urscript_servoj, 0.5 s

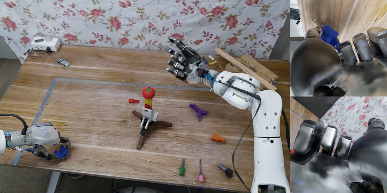R joints -36 -23 1 -104 102 -58 -33, 645 -76 380, 61 66 45, -37 -27 89, 52, tips 26 -128 249, 26 -192 248, 29 -143 144, 51 -138 138, 63 -148 117. L joints 73 60 -7 -88 52 -57 -9, 374 322 36, -5 -9 -99, 83 -56 0, 38, tips -45 147 230, -45 196 230, -14 157 133, 6 159 130, 23 168 117. Camera 36 -36 891, 60 4 -80, 6 -100 0
servoj([-0.6257, -0.4059, 0.0097, -1.8101, 1.7796, -1.0081, -0.5788]) # right
rq_move(115) # right
set_thumb([0.026, -0.128, 0.249]) # right
set_index([0.026, -0.192, 0.248]) # right
set_middle([0.029, -0.143, 0.144]) # right
set_ring([0.051, -0.138, 0.138]) # right
set_little([0.063, -0.148, 0.117]) # right
servoj([1.2784, 1.0556, -0.1295, -1.5406, 0.9089, -0.9919, -0.1571]) # left
rq_move(153) # left
set_thumb([-0.045, 0.147, 0.230]) # left
set_index([-0.045, 0.196, 0.230]) # left
set_middle([-0.014, 0.157, 0.133]) # left
set_ring([0.006, 0.159, 0.130]) # left
set_little([0.023, 0.168, 0.117]) # left

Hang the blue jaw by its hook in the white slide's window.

rq_move(110) # right
set_index([0.027, -0.191, 0.248]) # right
servoj([1.3354, 1.1023, -0.2072, -1.6001, 0.8010, -0.9826, -0.2349]) # left
rq_move(255) # left
